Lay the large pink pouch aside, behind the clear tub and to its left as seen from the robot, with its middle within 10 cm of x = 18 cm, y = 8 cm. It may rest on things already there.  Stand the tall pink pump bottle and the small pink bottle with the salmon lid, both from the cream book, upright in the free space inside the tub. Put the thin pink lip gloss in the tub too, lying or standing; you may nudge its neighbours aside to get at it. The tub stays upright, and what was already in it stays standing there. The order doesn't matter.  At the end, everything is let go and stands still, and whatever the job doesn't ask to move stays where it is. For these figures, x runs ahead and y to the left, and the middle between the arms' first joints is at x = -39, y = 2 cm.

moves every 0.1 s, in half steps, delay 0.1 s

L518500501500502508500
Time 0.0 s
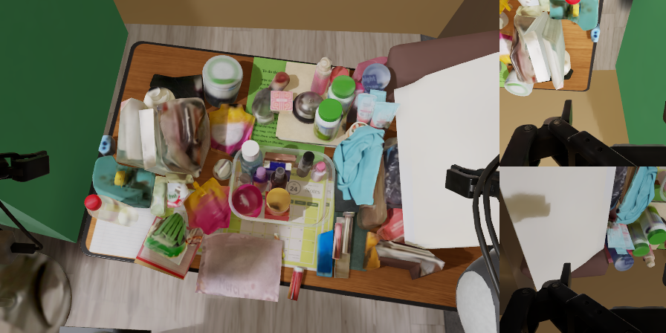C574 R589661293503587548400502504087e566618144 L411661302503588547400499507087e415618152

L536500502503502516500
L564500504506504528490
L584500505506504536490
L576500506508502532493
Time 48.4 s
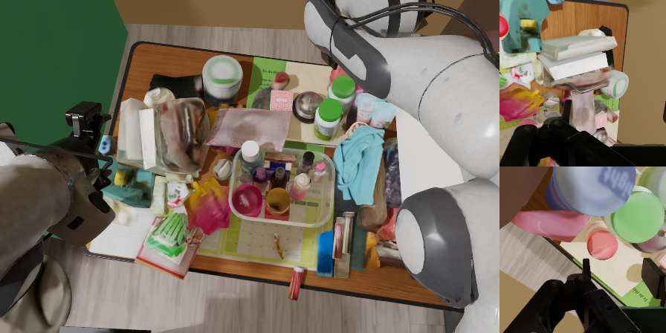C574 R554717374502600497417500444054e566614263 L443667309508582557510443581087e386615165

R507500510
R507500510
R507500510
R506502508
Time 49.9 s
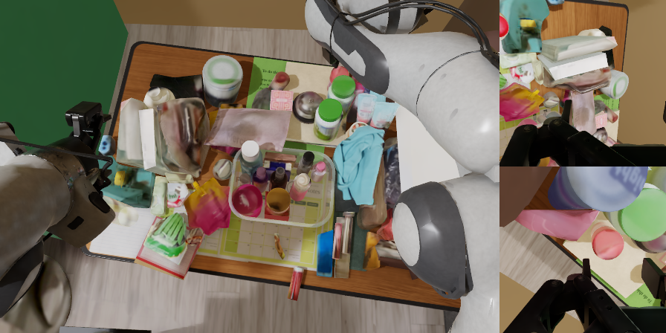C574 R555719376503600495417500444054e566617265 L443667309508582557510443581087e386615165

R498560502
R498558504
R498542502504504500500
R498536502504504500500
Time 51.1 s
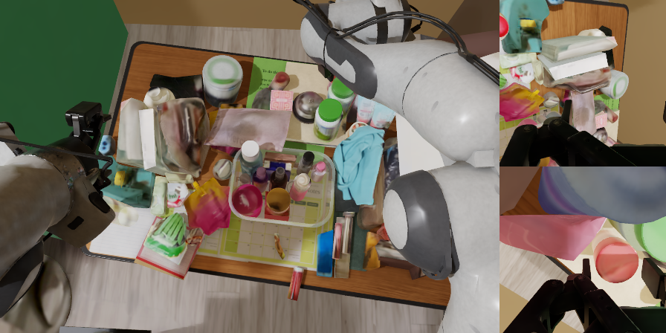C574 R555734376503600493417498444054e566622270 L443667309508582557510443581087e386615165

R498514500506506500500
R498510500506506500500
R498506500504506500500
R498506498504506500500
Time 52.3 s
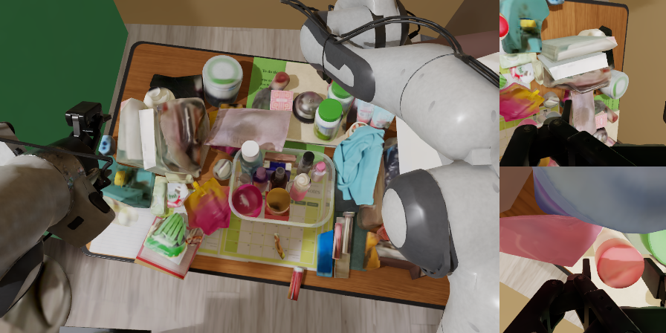C574 R555737376502600495416500446054e566623270 L443667309508582557510443581087e386615165

R500496498
hold
hold
hold
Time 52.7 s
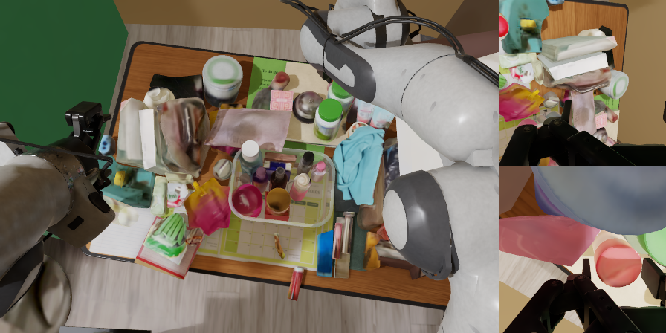C574 R555737376503600495416500446054e566622270 L443667309508582557510443581087e386615165

hold
R500500500500500500460
R500500500500500500460
R500500500500500500460
R500500500500500500460
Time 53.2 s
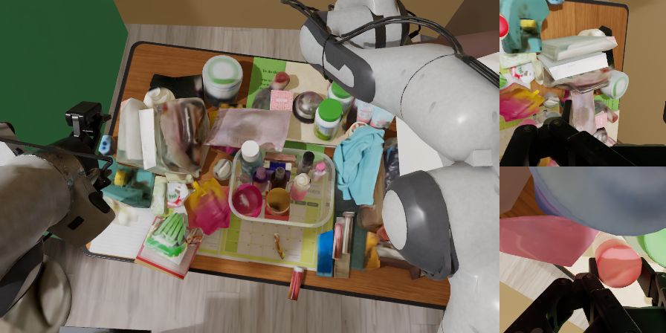C574 R555737376503600495416500446042e566622270 L443667309508582557510443581087e386615165

R500500500500500500460
R500500500500500500460
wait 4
R500478502
R500454502
R498412502
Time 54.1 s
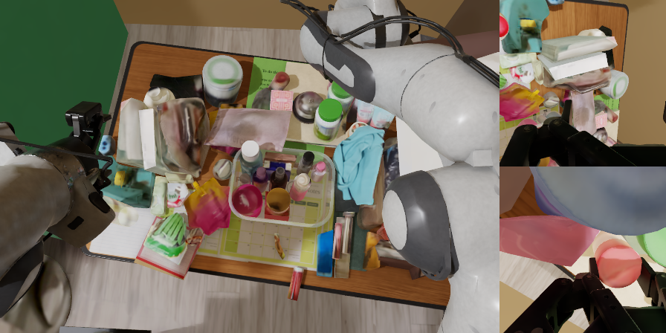C574 R555736376503600496416500446041e566621269 L443667309508582557510443581087e386615165

R498376502
R496350502
R496338504
R494352498
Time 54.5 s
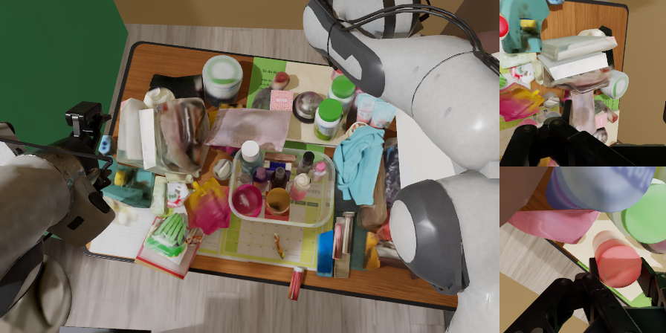C574 R555720376503600497416501446041e566617265 L443667309508582557510443581087e386615165

R492368492
R484404469496490500490
R479432449496482500490
R474464427496474502490
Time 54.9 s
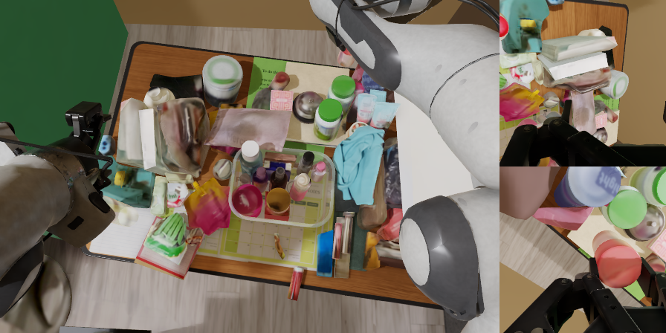C574 R554700375504600497416502445041e566611259 L443667309508582557510443581087e386615165

R473484407496470502490
R476494395496468502490
R476498393500468502490
R476498393502466502490
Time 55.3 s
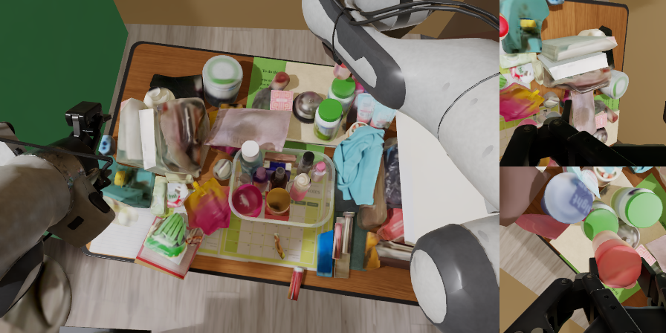C574 R550697364504600495423500436041e566604251 L443667309508582557510443581087e386615165

R476498391502466500490
R483496419502474500490
R481494421502474500490
R481494419504472502490
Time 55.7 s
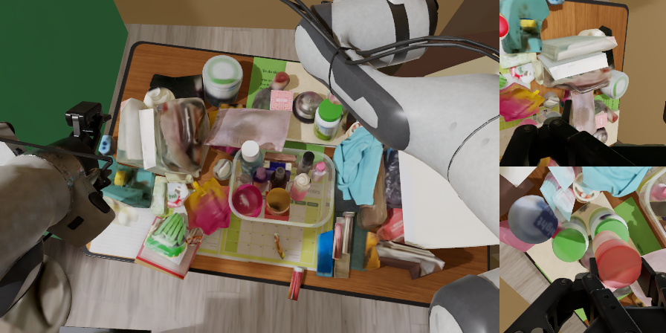C574 R547698349505600495432499427041e566598239 L443667309508582557510443581087e386615165

R477496411504468502490
R482496429504474502490
R480494425504474502490
R478492423502472504490
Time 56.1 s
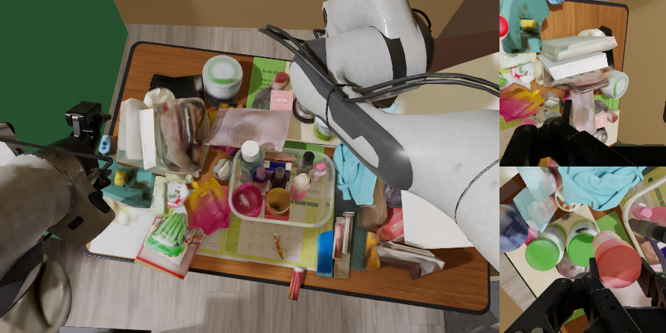C574 R544698337506600496441500419041e567594229 L443667309508582557510443581087e386615165

R473494413502470504490
R476492433502476504490
R476492429504476504490
R476494425504474506490
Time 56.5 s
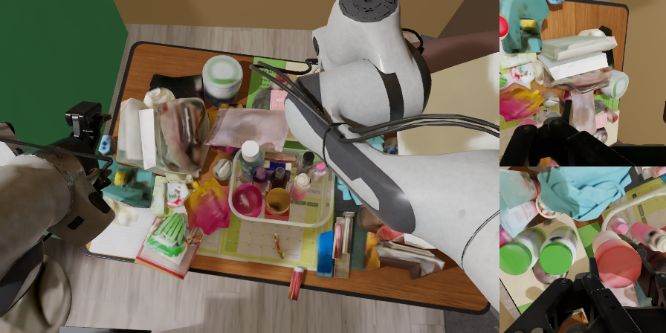C574 R542699325507600496451500413041e567591219 L443667309508582557510443581087e386615165

R476496423502474506490
R476494437502478506490
R481492445502480506490
R481492455504482506490
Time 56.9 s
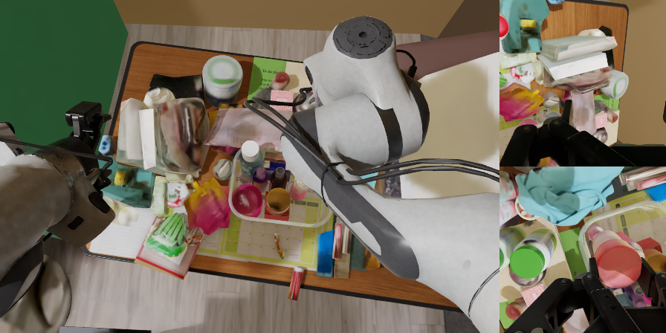C574 R541699316507600496459500409041e568590211 L443667309508582557510443581087e386615165

R484494461502484506490
R484494467502486506490
R482494473502488506490
R483492485502490506490
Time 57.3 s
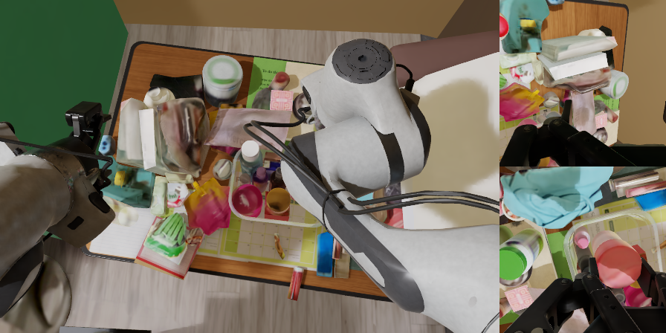C574 R540700309508600497464500407041e569590205 L443667309508582557510443581087e386615165

R483492489502490506490
R483490491502490506490
R483492489502490506490
R481492487502490506490
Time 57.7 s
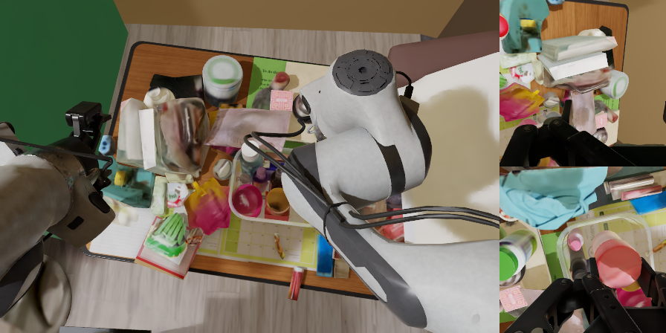C574 R540700306508600497466500406041e569590202 L443667309508582557510443581087e386615165

R481490489502490506490
R482490495502492506490
R484488501502494506490
R484488507502494506490
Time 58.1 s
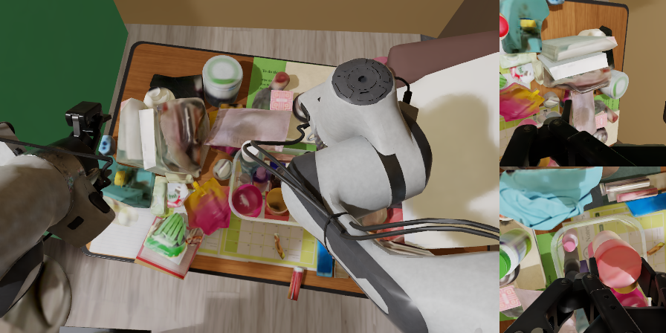C574 R540701303508600497468500405041e570590200 L443667309508582557510443581087e386615165

R484490509502494506490
R482490509502494506490
R484490509502496506490
R486490507502496506490
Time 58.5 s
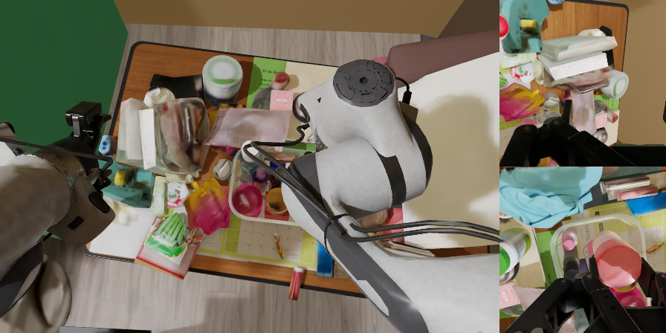C574 R539700303507600498469500405041e570590199 L443667309508582557510443581087e386615165

R492492506
R498494506
R502496506
R504498504
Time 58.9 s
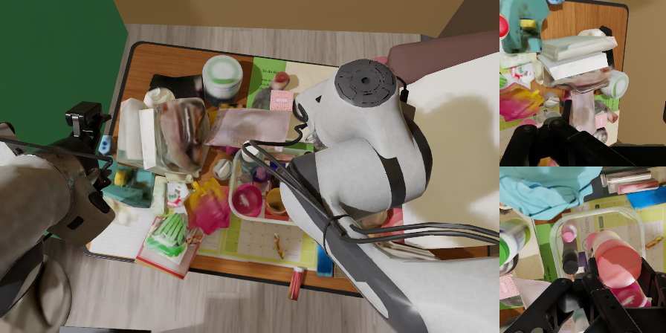C574 R538699304504600499471500404041e570590198 L443667309508582557510443581087e386615165

R502500504
hold
hold
hold
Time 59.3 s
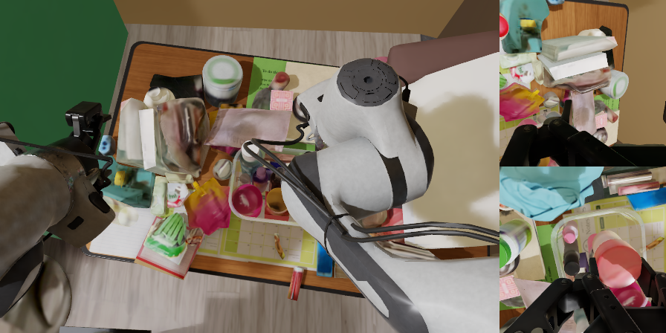C574 R538699304504600499471500404041e570590199 L443667309508582557510443581087e386615165

R502522500
R504542498498500504490
R506568496
R508586494
R506594494
R504596494
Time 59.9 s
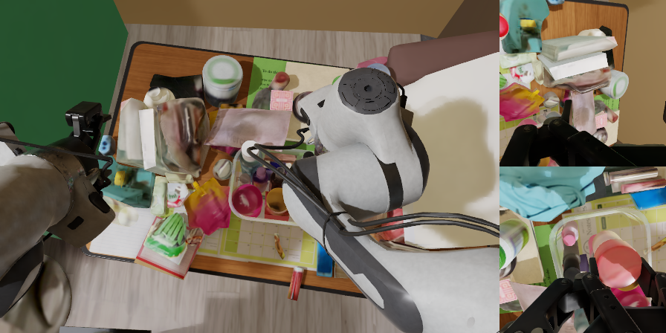C574 R538708304503600499471500404041e569590203 L443667309508582557510443581087e386615165

R504594496
R504594496
R504592496
R504590496
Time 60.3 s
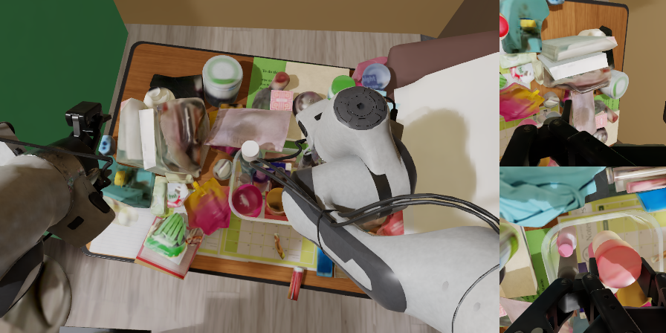C574 R538719304502600499471499404041e568590210 L443667309508582557510443581087e386615165

R506568496
R506562496
R506556496
R506544496
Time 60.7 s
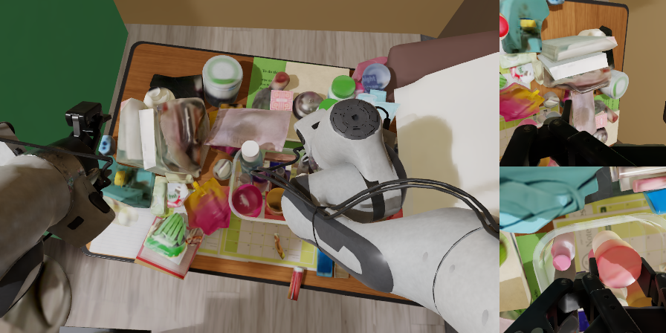C574 R538730304501600498471498404041e566591218 L443667309508582557510443581087e386615165

R506542494
R506540496
R504538494
R504534494
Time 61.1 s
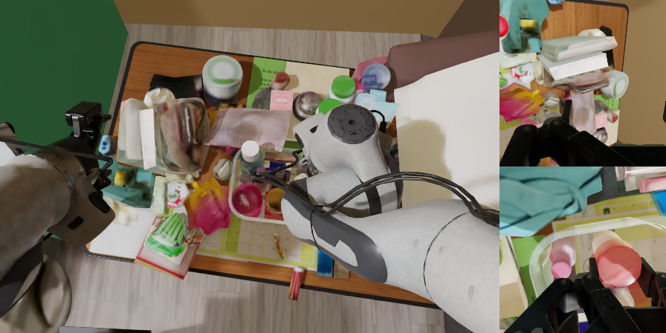C574 R538735305501600498471498404041e565592222 L443667309508582557510443581087e386615165

R504532492
R506530494
R506528494
R506530494
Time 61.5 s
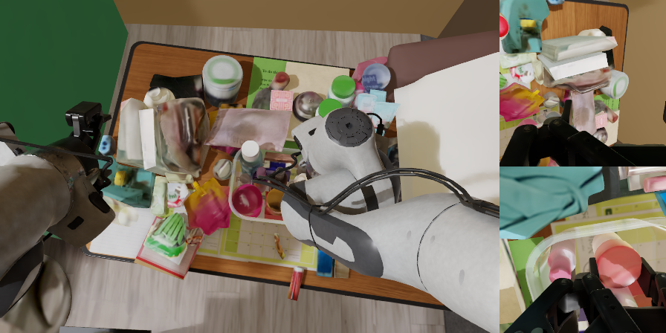C574 R538738305501600498471498404041e565593225 L443667309508582557510443581087e386615165

R504524492
R504520492
R504514492
R504510492
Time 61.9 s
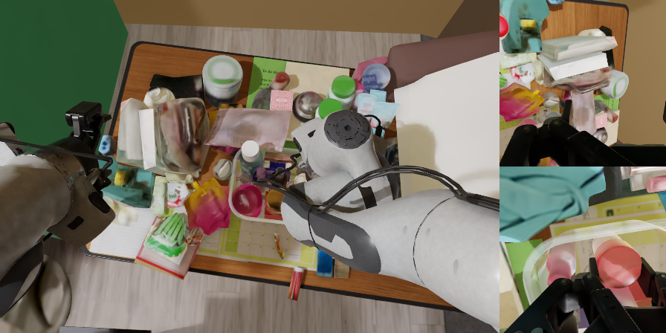C574 R538740305501600498471498404041e565593227 L443667309508582557510443581087e386615165

R506508492
R506508492
R504508492
R502508494
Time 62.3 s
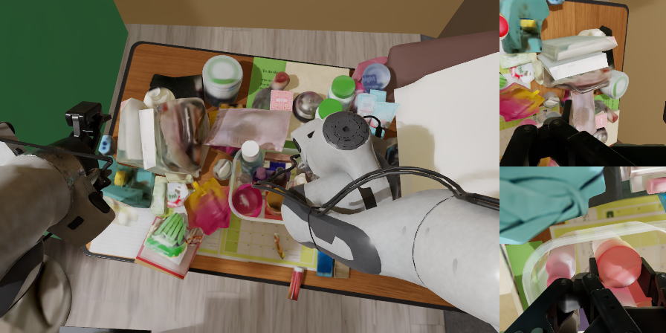C574 R538740304502600498471499404041e565593227 L443667309508582557510443581087e386615165

R500504496
hold
hold
hold
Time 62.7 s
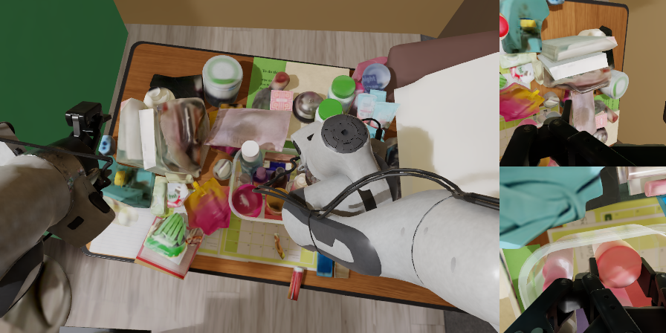C574 R539741304503600498470499404041e565593228 L443667309508582557510443581087e386615165

hold
R498498500500500502514
R498498500500500502510
R500498500500500500510
hold
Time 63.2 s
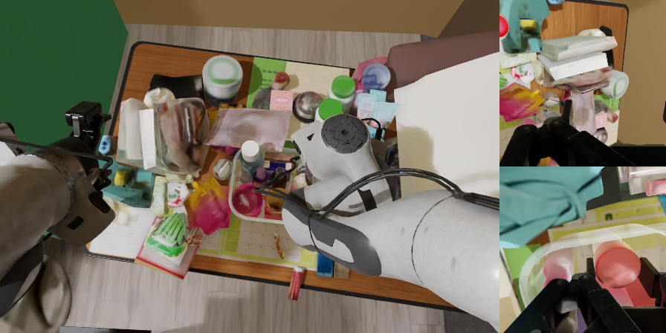C574 R539741304503600498470499404049e565593228 L443667309508582557510443581087e386615165

hold
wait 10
R500476498
R500452498
R502436492500502500495
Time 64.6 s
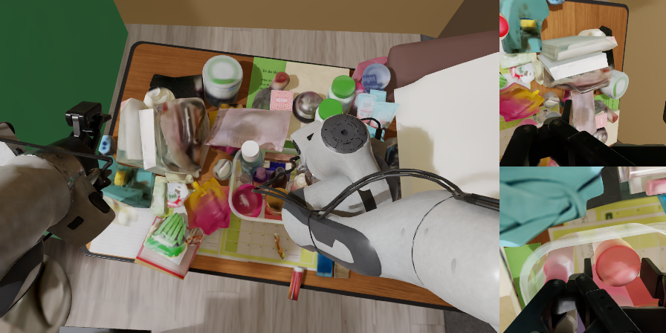C574 R538740304503600499470499404051e565593226 L443667309508582557510443581087e386615165

R501426484500502500495
R503438478500514500500
R504456470500526498500
R506478460502540498500
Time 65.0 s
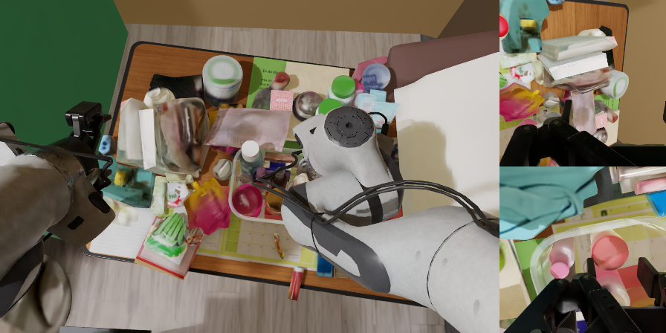C574 R538731303503600499467500406046e566591218 L443667309508582557510443581087e386615165

R505490452502548496500
R503498446502552496493
R505498442502554494493
R507498444502554494494
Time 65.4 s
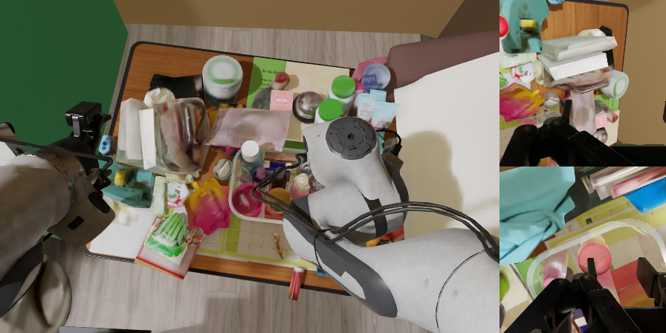C574 R539729298504600500446502416042e567590211 L443667309508582557510443581087e386615165

R509496443504554494500
R511496445504554494500
R513496445504556494500
R515496445504556494492
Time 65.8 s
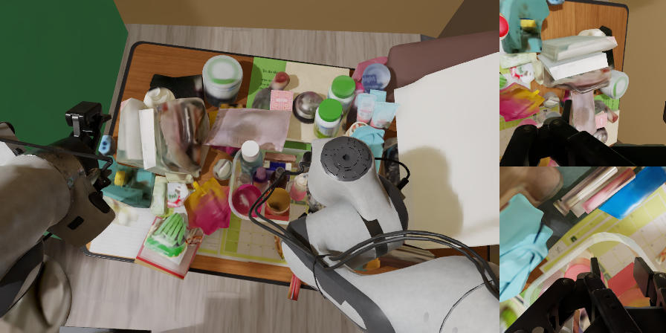C574 R539729290506600499425504434039e567590205 L443667309508582557510443581087e386615165

R515496447504556494492
R517498449504556494494
R517498451504556492500
R517502455504556492500
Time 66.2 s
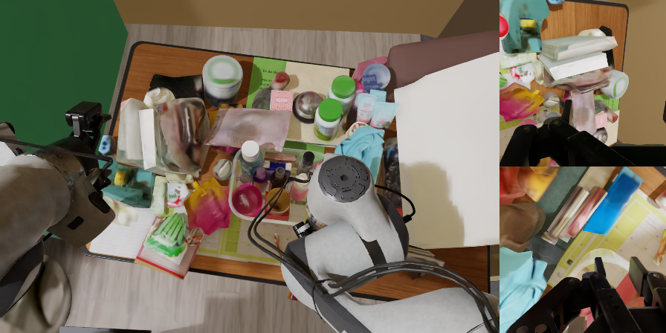C574 R539729283508600499410507457031e567590197 L443667309508582557510443581087e386615165

R518506457504556492500
R520522457504554492492
R519538455504554492492
R520558461504552492493
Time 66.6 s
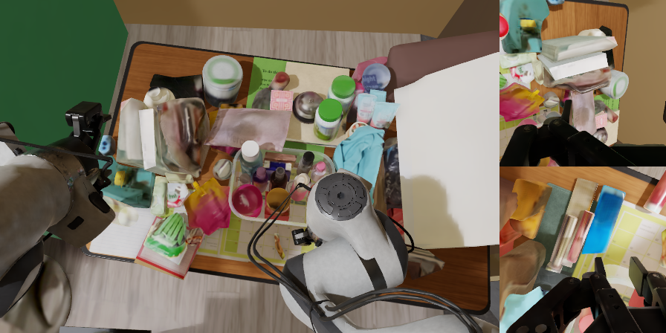C574 R540731276511599498402510483026e566591192 L443667309508582557510443581087e386615165

R518572469506550494500
R513560483504536498500
R513558489502530498500
R514556495500526498500
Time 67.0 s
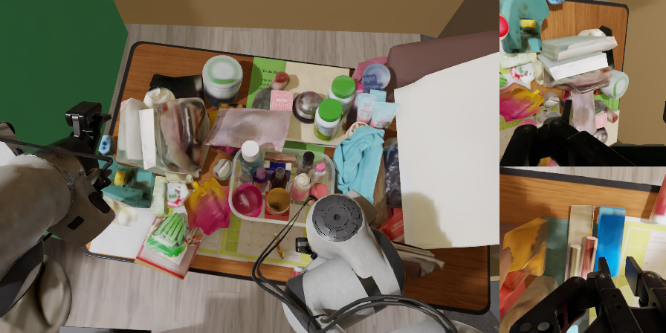C574 R543738271514599497401514506023e564591194 L443667309508582557510443581087e386615165

R510544499500520498500
R514540503500512500500
R516536505
R520534507
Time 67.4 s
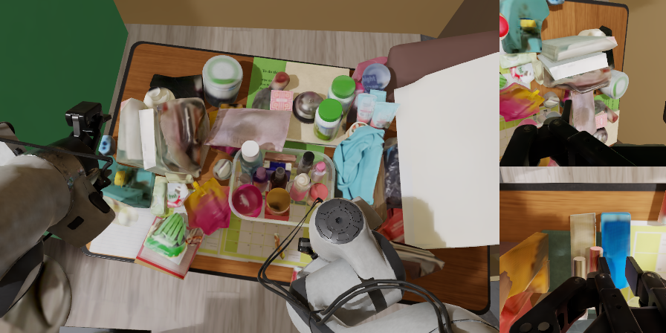C574 R545743270514599497402514515023e562591200 L443667309508582557510443581087e386615165

R520532505
R516528503
R514524503
R514522503
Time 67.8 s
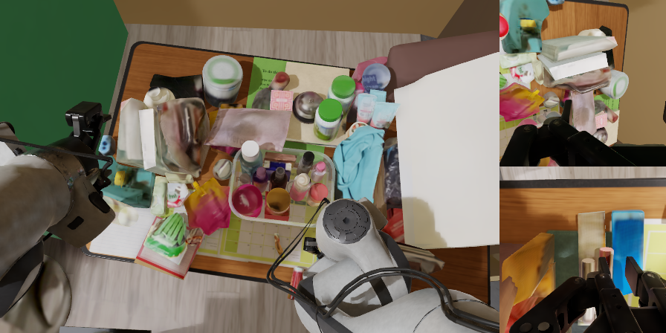C574 R548746270514599496402514516023e562590205 L443667309508582557510443581087e386615165

R514522505
R512520503
R506518504
R502514502
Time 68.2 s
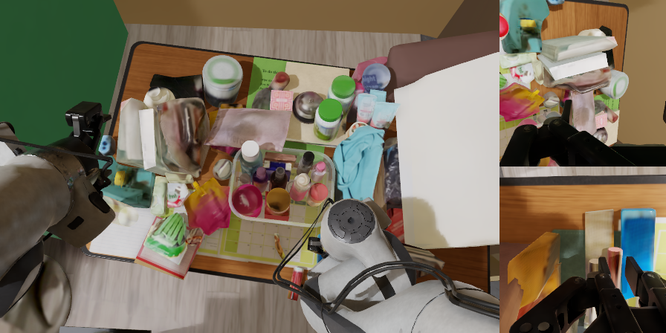C574 R550748271514599496402514516023e562590208 L443667309508582557510443581087e386615165

R498510502
R498510502
R498508502
R498508502
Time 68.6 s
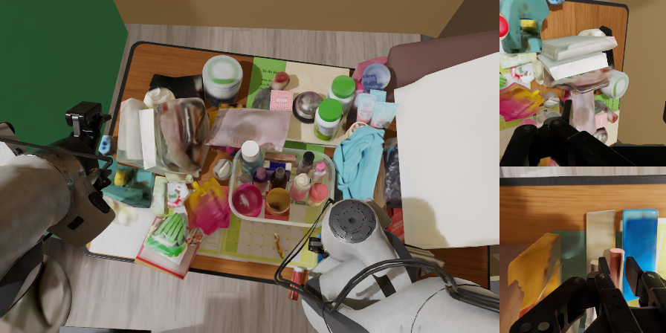C574 R550749271514599496402514516023e562590209 L443667309508582557510443581087e386615165

R498508502
R498506502
R498504502
hold
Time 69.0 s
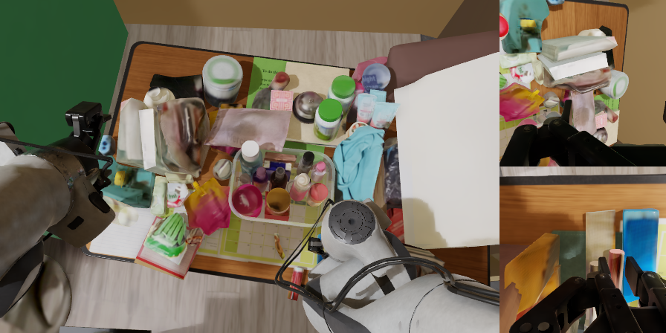C574 R550750271514599497402514516023e562591210 L443667309508582557510443581087e386615165

hold
R498498504
R498498504
hold
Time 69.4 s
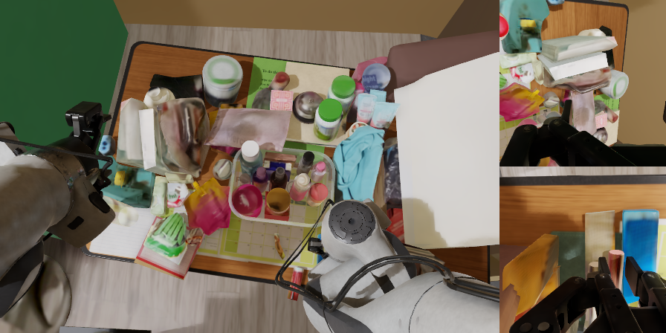C574 R550750271513599496402514516023e562591211 L443667309508582557510443581087e386615165

hold
hold
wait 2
R502504500
R502510500
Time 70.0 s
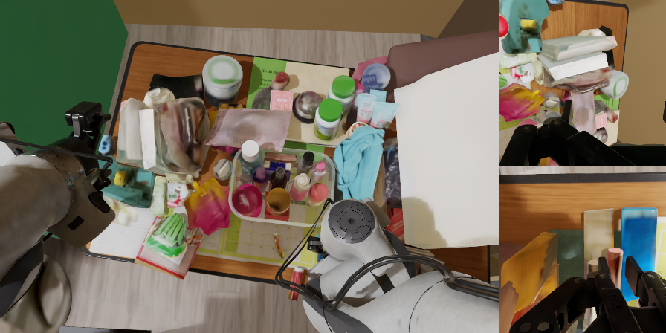C574 R550750271513599497402514516023e562591211 L443667309508582557510443581087e386615165

R502516500
R500518500
R496520500
R496520502
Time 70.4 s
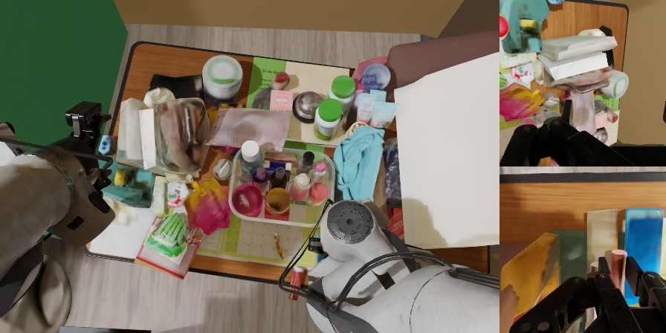C574 R551751271515599497402515516023e562591214 L443667309508582557510443581087e386615165

R494516502
R494514498
R492514494
R492514492496500504500
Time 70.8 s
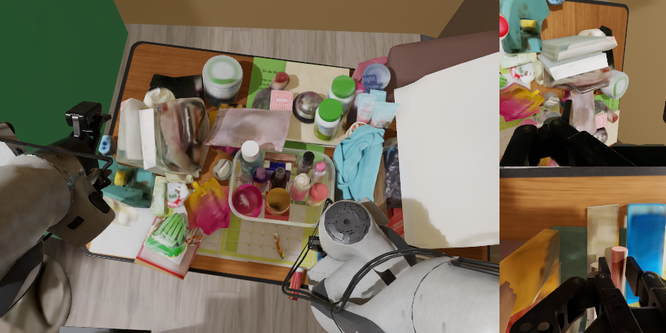C574 R551752272516599498403516516023e562591216 L443667309508582557510443581087e386615165

R494514492496500504500
R493514490496500504500
R493514490496500504500
R493514490496500506500
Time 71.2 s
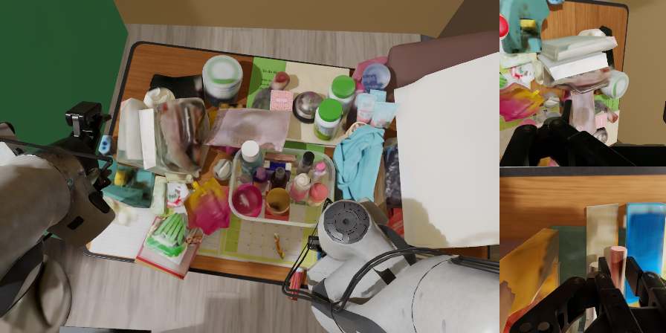C574 R551752272516599498403516516023e563591216 L443667309508582557510443581087e386615165

R493512490496502506500
R495512490496502506500
R495512490496502504500
R495512488496502504500
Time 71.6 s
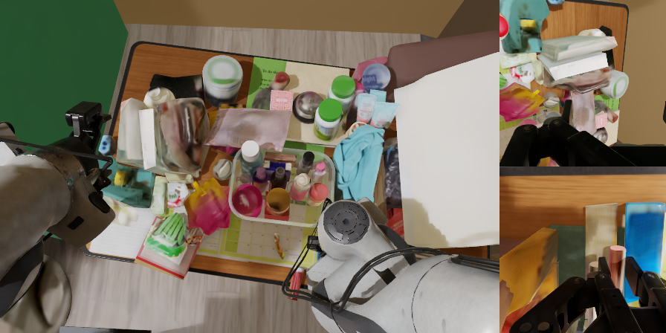C574 R551752272516599498402516515023e563591217 L443667309508582557510443581087e386615165

R497512488496502504500
R497512488496502504500
R497512488496502504500
R497512488496502504500
R497512488496500504500
R497512488496500504500
R497512488494502504500
R499512488494502504500
R499512486494502504500
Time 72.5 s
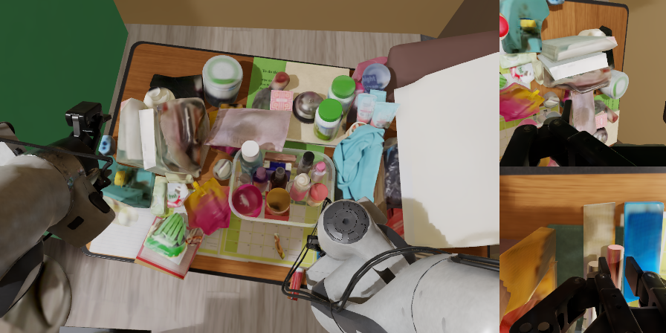C574 R550752273515599498402515516023e563591217 L443667309508582557510443581087e386615165

R499512486494502504500
R499512486494500504500
R499512486494500504500
R501512486494500504500
R501512486494500504500
R501502488494500504500
R501492488494500504500
R499490484490500505500
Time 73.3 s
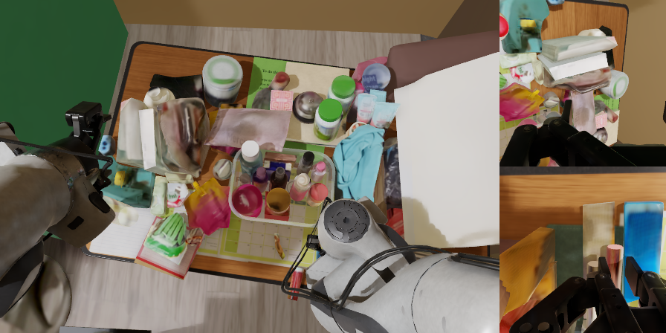C574 R550752273514599497402514517023e563591217 L443667309508582557510443581087e386615165

R501488480488500505500
R503488480488498505500
R503488484488498507500
R503490490492498504500
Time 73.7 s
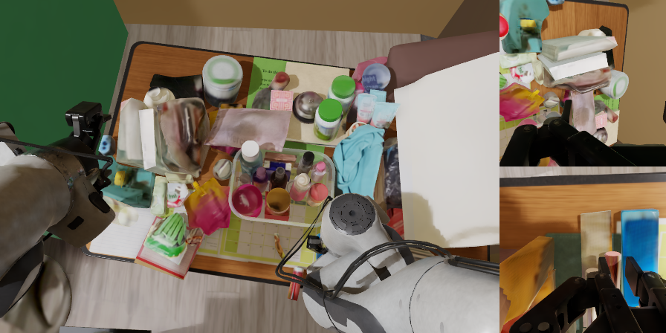C574 R550752271511599492402512517023e563591216 L443667309508582557510443581087e386615165

R504490494494496502500
R502490494
R502490494
R500490494
